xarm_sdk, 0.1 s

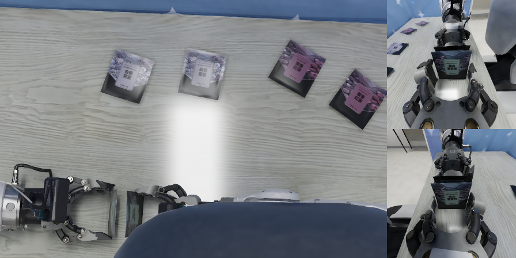R 195 131 52, 1 98 -22, 100 -1 1, 75. L 197 177 55, 0 -97 -22, -100 0 -1, 75. Camera 184 30 1030, 17 1 -99, 5 -100 0
right.set_servo_cartesian([194.9, 130.6, 51.6, 177.9, -77.3, 91.7])
right.set_gripper_position(526)
left.set_servo_cartesian([196.6, 177.2, 54.9, -177.9, -77.1, -92.0])
left.set_gripper_position(527)

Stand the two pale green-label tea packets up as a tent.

right.set_servo_cartesian([193.7, 132.9, 45.0, 178.6, -77.2, 91.2])
right.set_gripper_position(451)
left.set_servo_cartesian([193.7, 176.0, 48.1, -179.2, -77.1, -90.7])
left.set_gripper_position(450)
